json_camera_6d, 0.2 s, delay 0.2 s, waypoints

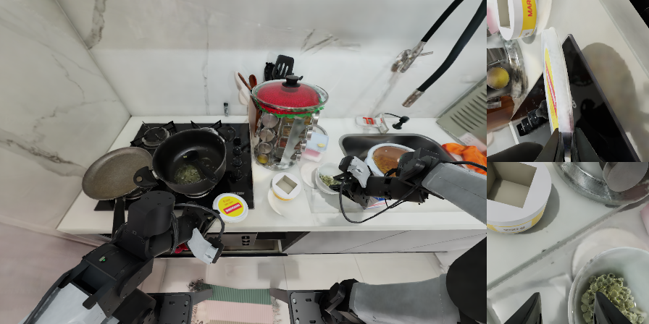R 301 69 520, -52 3 85, 54 -76 35, 35. L -81 149 451, 59 -5 81, -41 85 35, 8. Camera 554, 1 -60 -80
{"right": {"position": [0.301, 0.069, 0.520], "rotation": [-0.660, -0.648, -0.381, 0.543, -0.761, 0.355], "gripper": 0.035}, "left": {"position": [-0.081, 0.149, 0.451], "rotation": [0.698, 0.532, -0.479, -0.405, 0.845, 0.348], "gripper": 0.008}}

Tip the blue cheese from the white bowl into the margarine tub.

{"right": {"position": [0.315, 0.082, 0.529], "rotation": [-0.685, -0.651, -0.327, 0.499, -0.746, 0.441], "gripper": 0.034}, "left": {"position": [-0.081, 0.149, 0.451], "rotation": [0.694, 0.537, -0.479, -0.413, 0.843, 0.346], "gripper": 0.000}}
